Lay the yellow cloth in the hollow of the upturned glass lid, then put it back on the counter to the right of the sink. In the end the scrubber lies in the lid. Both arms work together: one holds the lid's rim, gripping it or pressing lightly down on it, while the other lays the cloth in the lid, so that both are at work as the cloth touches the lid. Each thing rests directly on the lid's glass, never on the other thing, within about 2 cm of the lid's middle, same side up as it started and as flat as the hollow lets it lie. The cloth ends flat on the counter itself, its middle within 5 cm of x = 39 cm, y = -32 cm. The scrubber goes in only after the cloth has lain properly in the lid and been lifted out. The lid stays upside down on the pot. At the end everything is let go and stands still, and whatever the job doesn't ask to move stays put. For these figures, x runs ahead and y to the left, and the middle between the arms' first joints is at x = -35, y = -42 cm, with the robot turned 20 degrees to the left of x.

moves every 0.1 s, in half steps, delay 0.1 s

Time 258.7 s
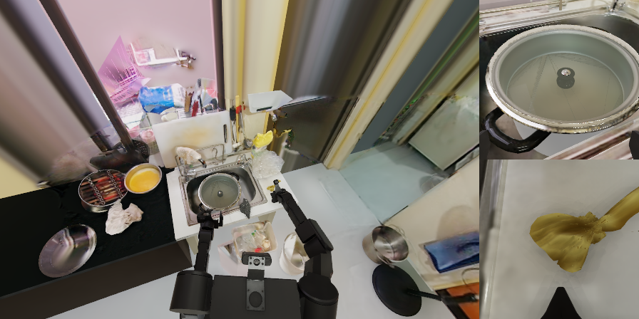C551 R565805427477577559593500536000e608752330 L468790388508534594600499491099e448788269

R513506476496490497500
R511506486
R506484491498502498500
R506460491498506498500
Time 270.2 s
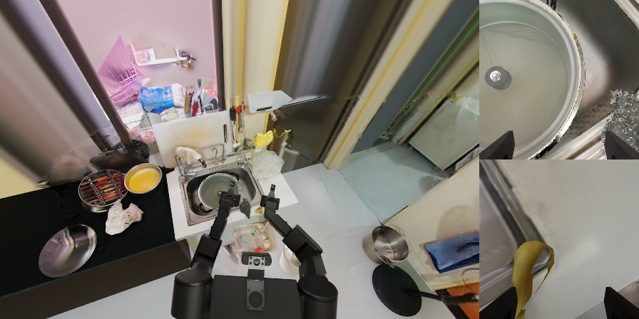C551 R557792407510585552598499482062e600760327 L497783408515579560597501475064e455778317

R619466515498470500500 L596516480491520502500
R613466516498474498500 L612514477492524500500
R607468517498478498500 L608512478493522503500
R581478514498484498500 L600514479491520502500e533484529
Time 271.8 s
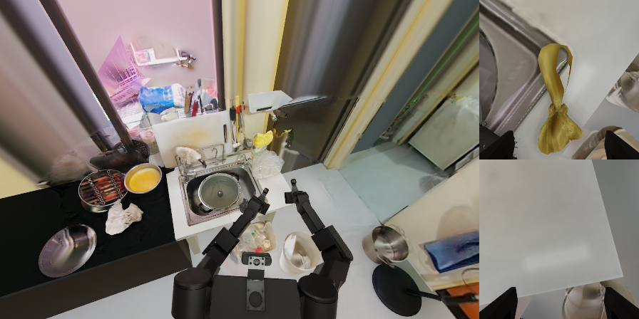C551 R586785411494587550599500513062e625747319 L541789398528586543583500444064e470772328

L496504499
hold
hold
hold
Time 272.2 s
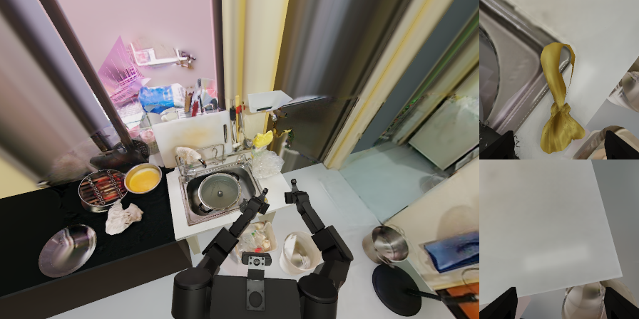C551 R586785411494587550599500513062e626747319 L540789398528586543583501445064e470772328

hold
L507524507
L513542515500498500500
L512548511
L513540507e503488515
L522526504498500500500e505486517
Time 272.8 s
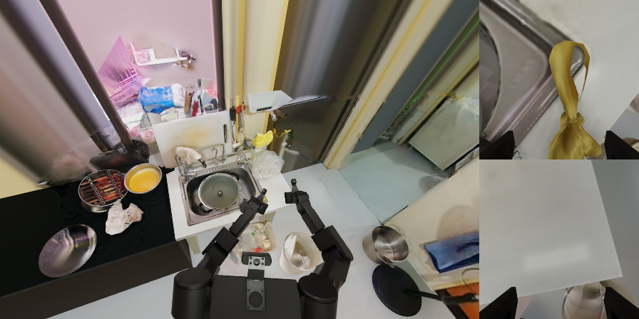C551 R586785411494587550599500513062e626747319 L540797401527586544585500447064e470772328

L517520505
L512514511
L513508505
L512506502
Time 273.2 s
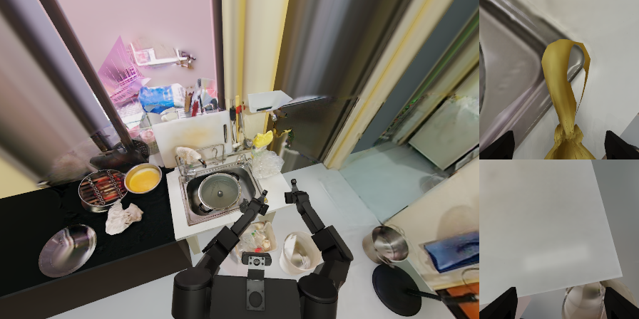C551 R586785411494587550599500513062e626747319 L541802402526586543585501447064e471770330

L516502503e499486516
L518506501e499484518
L511506506
L501508506
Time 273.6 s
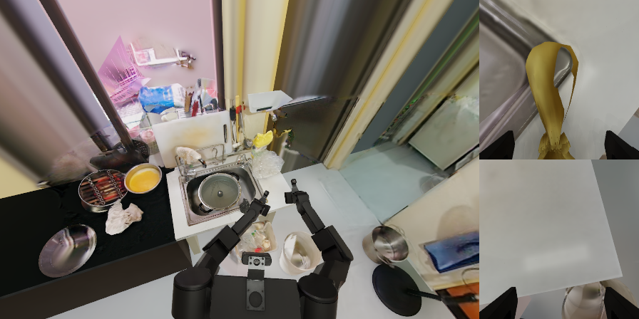C551 R586785411494587550599500513062e626747319 L544804402527586543584500446064e471769331

L499504504500500500495
L502498502500500500495
L502500500500500500492e494490511
L504498503500500500492e493490513
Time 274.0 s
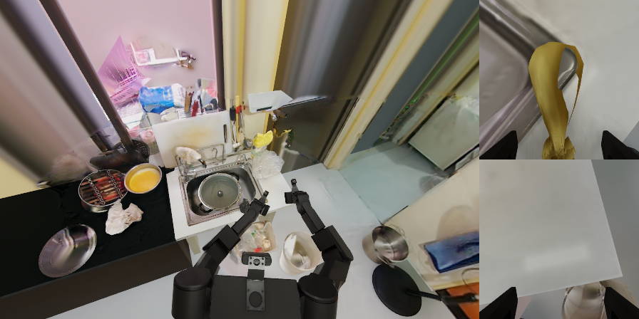C551 R586785411494587550599500513062e626747319 L544805402527586543585499447059e471769332

L501494506504502503492
L504494503500500500492
L504496501500500500492
L504496501500500498492
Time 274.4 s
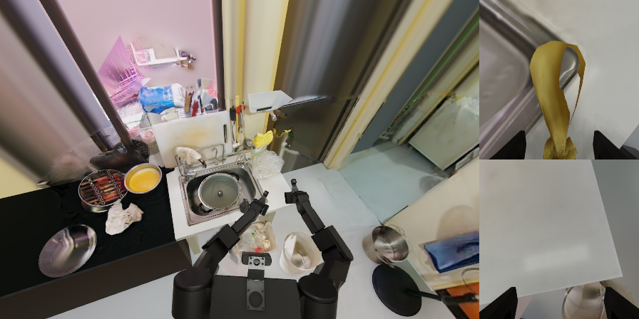C551 R586785411494587550599500513062e626747319 L543805403527586543585500447046e470768333

L504496499500500498492
L502500498500500500492
L502500498500500500492
L502498498500500500492
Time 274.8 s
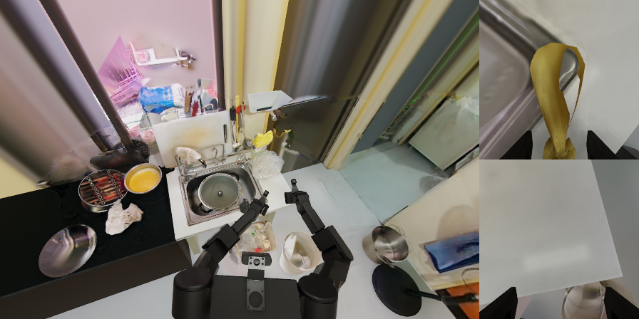C551 R586785411494587550599500513062e626747319 L544805403526586543585501447038e470768333

L502498498500500498495
L502498498500502498495
L500500498500500500506
hold
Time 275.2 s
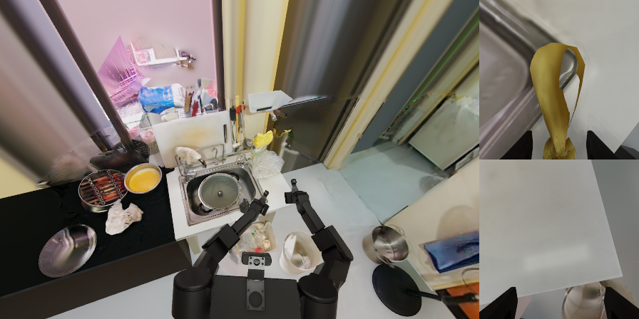C551 R586785411494587550599500513062e626747319 L544805403527586543585500447038e470768333

hold
R500500500500500500495 L495472503
R500500500500500500495 L493446507
R500500500500500500492 L480416521
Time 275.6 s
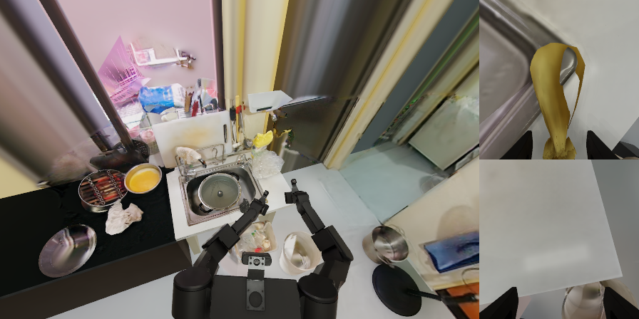C551 R586785411494587550599500513059e626747319 L543803402526587541585500447038e470767334

R500500500500500500492 L470394531507500497500
R469500500498494500492 L440420546505500495500
R441500501498486500492 L416458553505498495500e428472523
R402496501498476500492 L391492556e420476515
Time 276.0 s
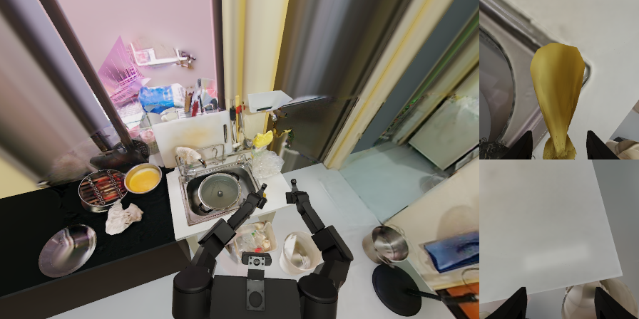C551 R586785411494587549599499514046e625747319 L537790407528587541584499445038e464763338

R369498501498468502492 L385500555
R359494501498466500492 L400498552
R367494501498468500492 L402496554
R371492504500468500492 L392508554500492502500
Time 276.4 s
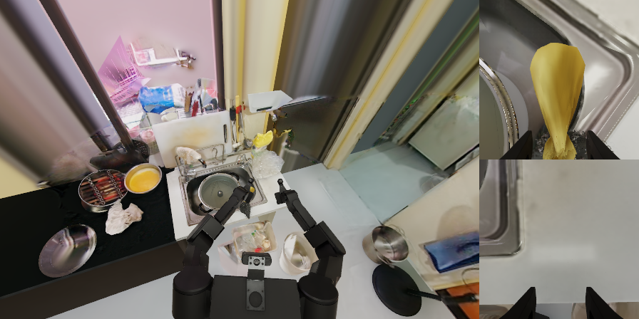C551 R565785410485588544595500532033e618748326 L519789416528586543583500445038e450759340

R373496502498470500492 L386516553498486502500
R378502501496472497492 L391530546496478501500
R378502501496472497492 L396538543496472501500
R379510503496472497492 L401548538496468501500
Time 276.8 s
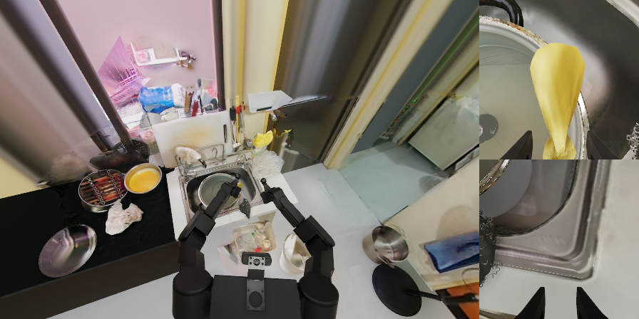C551 R542784410477589540586500551020e607747334 L500793425524586545588501452038e442756340

R381518506496472497492 L401554536496464501500
R388536509494474497494 L409554529495468503500
R394548510494476497495 L418552523495472503500
R408556511494482497495 L435536518496478501500
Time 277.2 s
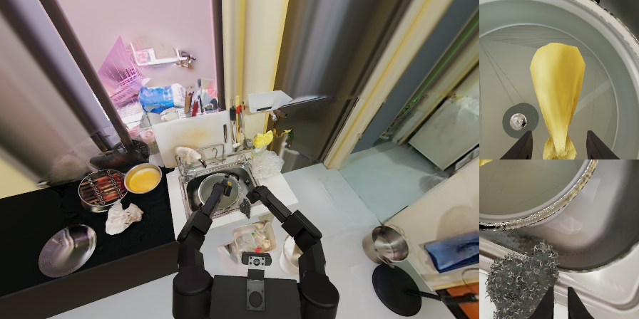C551 R521788411471590533574499567008e593746342 L484802431515587547596500471038e440756339

R422556512495484495495 L450524515496482501500
R443544509495488495500 L471508513500490502500
R459530510497494495500 L486498508
R478516506 L495496505
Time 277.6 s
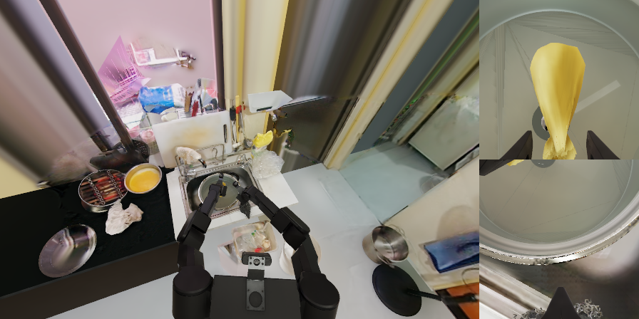C551 R508796413468591527566501575000e580744346 L477807433510588546598500479038e440755340

R487508502498498498506 L495496505
R490502500 L497496504
R488500500 L495496503
R486496499 L497496504
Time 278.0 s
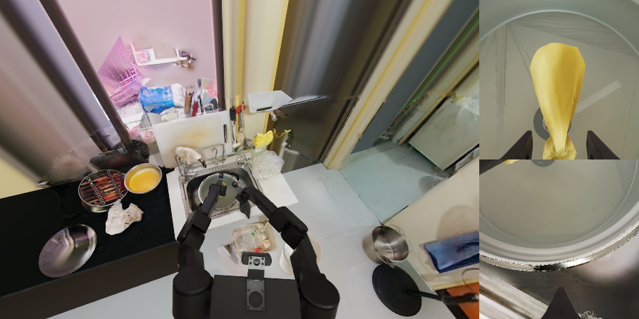C551 R507798413469591526566501575000e578744347 L477807433509588547598500479038e440755340

R484496499 L497498504
R488498500
R494500499
hold
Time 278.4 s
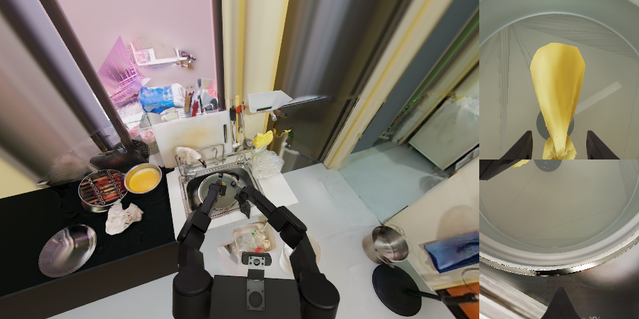C551 R505797413469591526566501575000e577743347 L476806433509588547598500480038e440755340

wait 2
R495516505
R488528510
R486532510
R489520506
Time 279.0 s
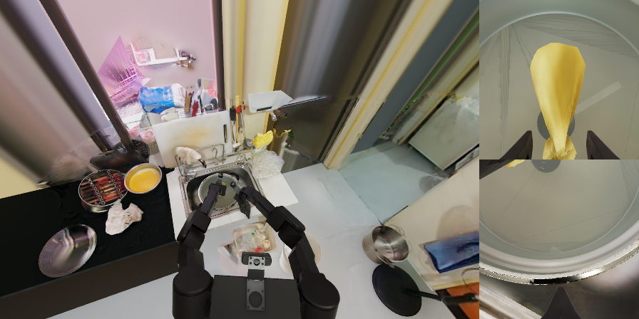C551 R504801414469591526565501576000e575743347 L476806433509588547598501480038e440755340

R497514506
R499514506
R497516504
R494510501
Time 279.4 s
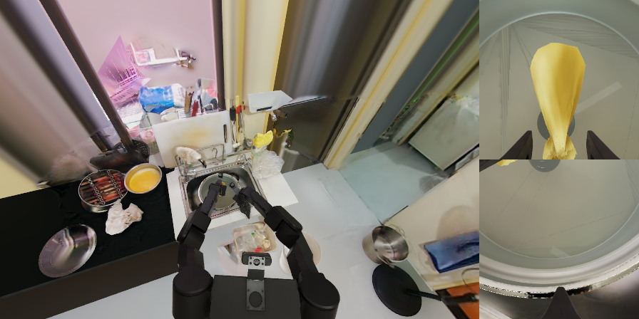C551 R503804415469591526566501575000e571743348 L476806433509588547598501480038e440755340

R496510501
R496512501
R498516500
R500514498
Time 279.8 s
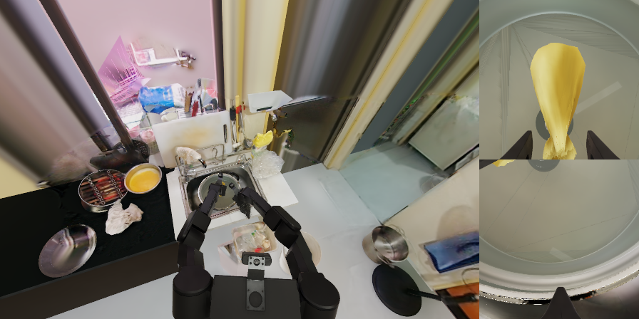C551 R503806416469591527566500576000e570743348 L476806433509588547598501480038e440755340

R501512494
R503510494
R501510496
R503508496
R503510496
R503506496
R502506498
R502506498
R502506498
R502506498
R502506498
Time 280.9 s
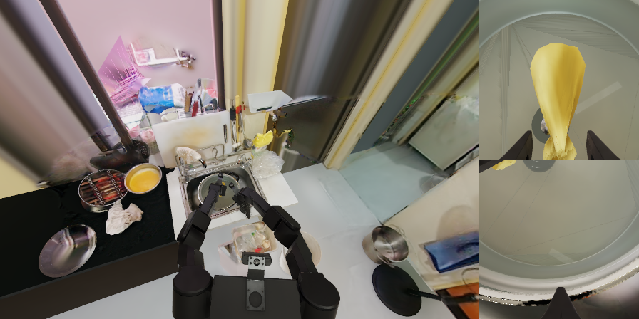C551 R502806417469591527565500576000e569742348 L476806433509588547598501480038e440755340

R503504496
R503504496
R501504496
R501504496
R501504496
R501508496
R501512496
R501512496
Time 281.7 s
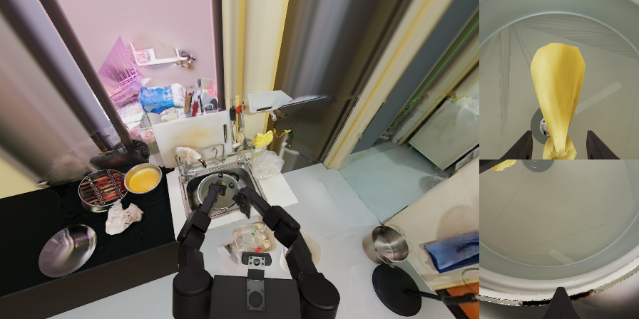C551 R502806417469591528565500576000e569742348 L476806433509588547598501480038e440755340

R503510496
R503510496
R503510496
R503510496
R503510496
R503510496
R503510496
R503510496
R503510496
R503510496
R503510496
R503510496
R503510496 L500512500
R503510496 L500524500
R503510496 L498530498
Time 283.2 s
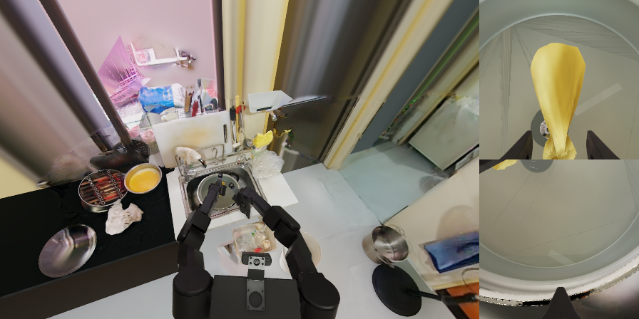C551 R502806417468591528565499576000e569742348 L475807434509587548598501481038e440755340

R503510496 L503522494
R503510496 L511518496
R503510496 L513518496
R503510496 L511522494
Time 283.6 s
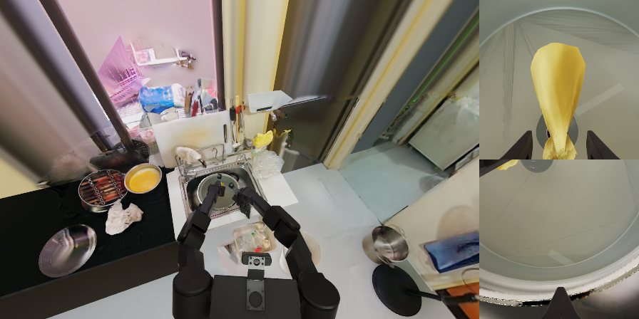C551 R502806417468591528565499576000e569742348 L474811434508588548598501481038e441755340

R503510496 L509520496
R503510496 L509522496
R503510496 L509520496
R503510496 L509512494
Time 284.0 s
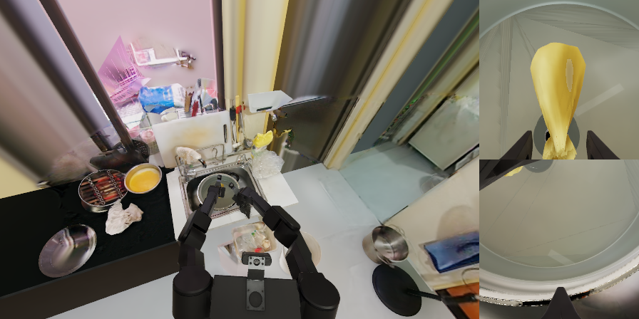C551 R502806417468591528565499576000e569742348 L474813434508587548598501482038e442756340

R503510496 L510512492
R503510496 L510512492
R503510496 L510510492
R503510496 L510510492
R503510496 L510510492
R503510496 L509510494
R503510496 L507508495
R503510496 L505508495
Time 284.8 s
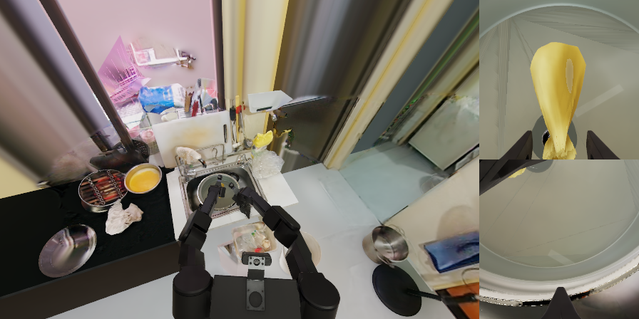C551 R502806417468591528565499576000e569742348 L475813435509587548598501481038e442755340

R503510496 L501506496
R503510496 L499506496
R503510496 L501506496
R503510496 L499506496
R503510496 L499506496
R503510496 L499506496
R503510496 L498506498
R503510496 L498504498
R503510496 L498506498
R503510496 L498504498
R503510496 L498504498
R503510496 L498504498
R503510496 L498502498498500500515
R503510496 L498500498498500500515
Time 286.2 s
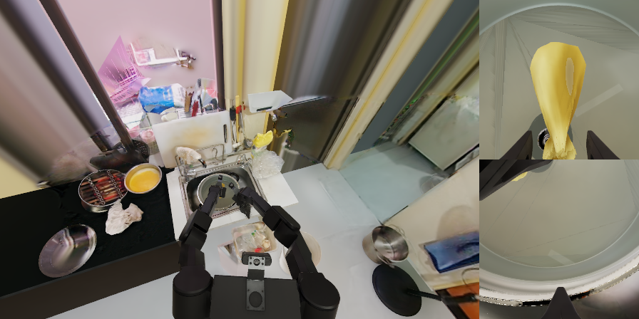C551 R502806417468591528565499576000e569742348 L475814434509587548598501481040e442756340

R503510496 L498492500500498500523
R503510496 L502480502502500498515
R503510496 L505460495503502496509
R503510496 L506446489
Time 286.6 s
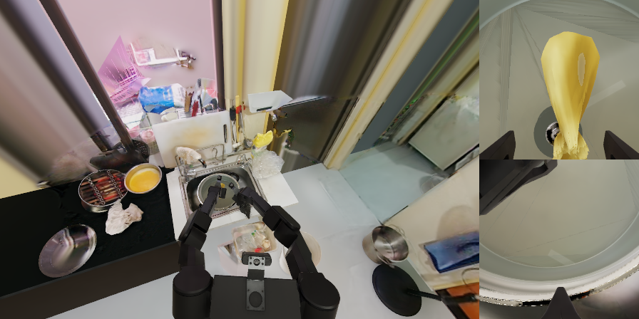C551 R502806417468591528565499576000e569742348 L474814433507589545598501482063e442756340

R503510496 L505438495509502496500
R503510496 L493434503511500498500
R503510496 L488448510511500498500
R503510496 L491464513509500498500
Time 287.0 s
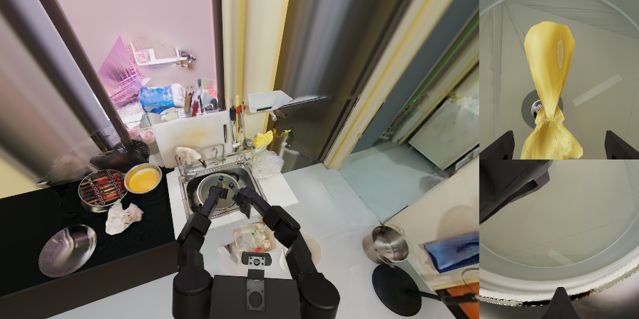C551 R502806417468591528565499576000e569742348 L476809429508590544598501480064e440757338

R503510496 L490476508507498497500
R503510496 L490476508507498497500
R503510496 L490476508507498497500
R503510496 L489474512507498497500
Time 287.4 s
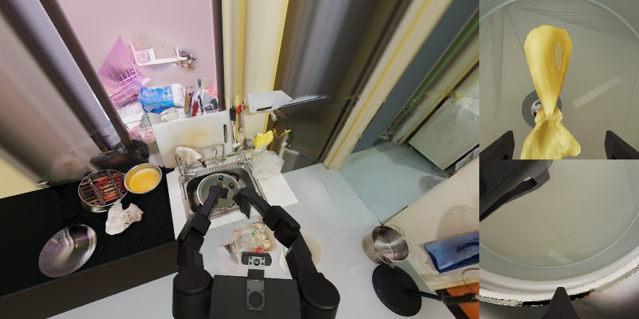C551 R502806417468591528565499576000e569742348 L477808429508589545598501480064e439757338

R503510496 L492480511
R503510496 L497486507
R503510496 L501488506
R503510496 L501490504
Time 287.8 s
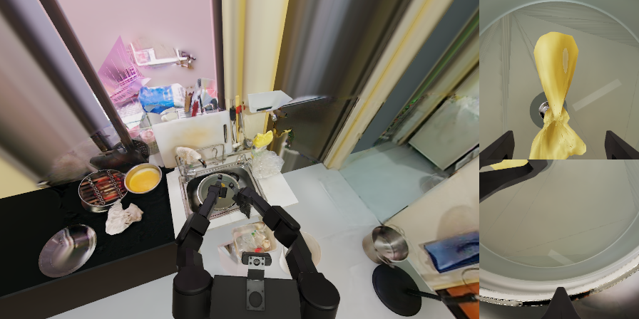C551 R502806417468591528565499576000e569742348 L475806430509588546598500481064e438757337

R503510496 L500496502
R503510496
R503510496
R503510496
R503488496 L500516510502504500500
R503468496 L501532518504508499500
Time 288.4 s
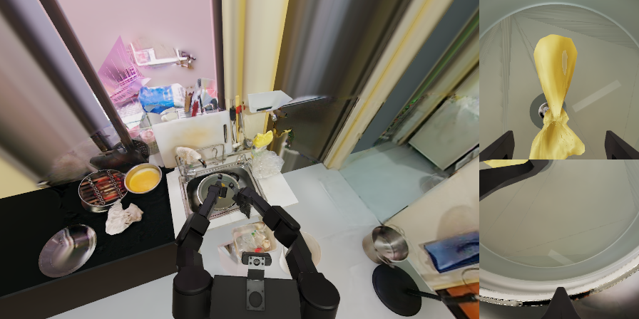C551 R502806417469591527565499576000e569742348 L476805431510587548598500480064e438757337

R494460499 L497534514
R488444508507498507500 L498532508
R489438512507500507500 L511520508498502500500
R489436512507498507500 L519516508500504500500
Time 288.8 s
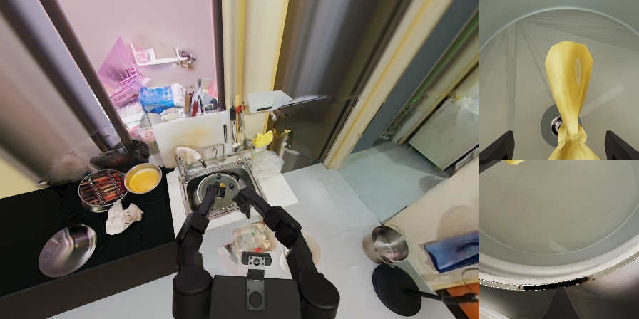C551 R504805414473593525566499575000e571743348 L473810434510586550598501478064e438756338

R491438515507498507500 L517516505
R493442517505500507500 L514514503
R493446515505500507500 L514514503
R492444519507500507500 L515512505
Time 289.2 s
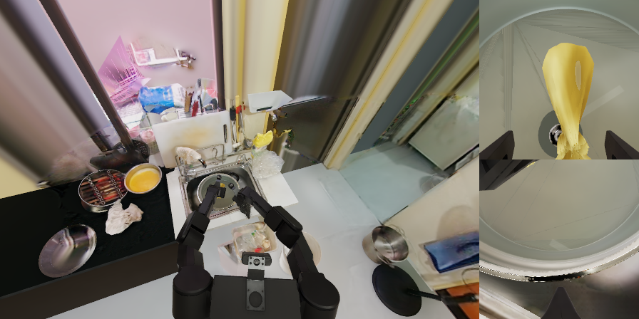C551 R503803413473593524565500576000e572743348 L473812434511586550597501478064e440756339

R492440519509500508500 L518516503
R494438521507500507500 L516516503498504500500
R494444519507498507500 L514512501
R494448521507500507500 L512506500498502500495
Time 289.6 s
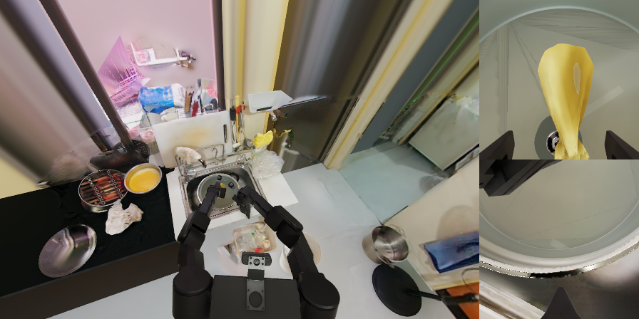C551 R503800413473593524566500575000e573743348 L474814435511586550597501477064e441755340

R494454519507500507500 L514502501498502500495
R495456517507500507500 L514502501498502500492
R495458517507500507500 L514502501500502500492
R495458517507500507500 L514502501500502500492
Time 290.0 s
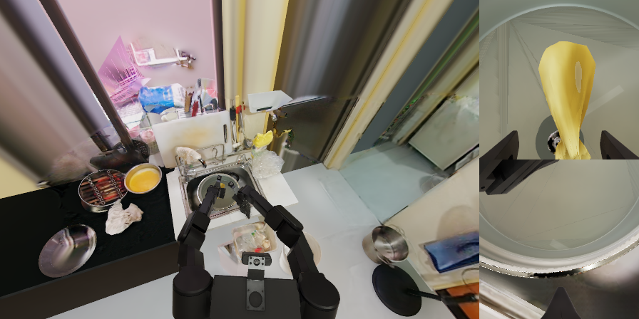C551 R503799413472593524566500575000e573742348 L474815435511586550597501477056e441755340

R497466516505500505500 L512502500498502500492
R497480507 L508500502498500500492
R500494502 L502500502500500500492
L502502498500500500492
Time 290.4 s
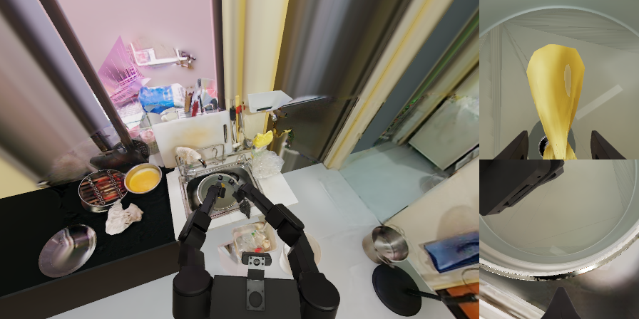C551 R502794415470592526566500576000e574741349 L475814435512586550597500476043e442755341

L498504498500500500492
L500502498500500500492
L500502498500500500492
L500502498500500500495
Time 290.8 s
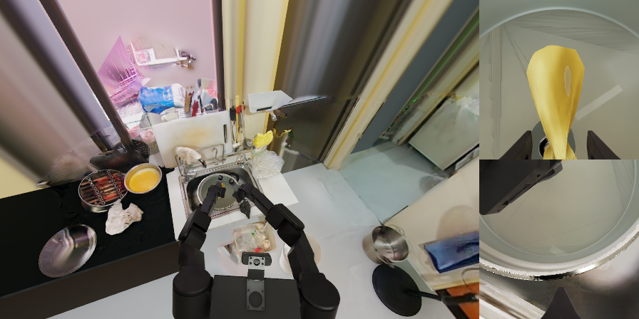C551 R503794415470592526566500575000e574741349 L475814435512586550597500476039e442755341

L500502498500500500506
hold
hold
R523486496502506500500 L500476498
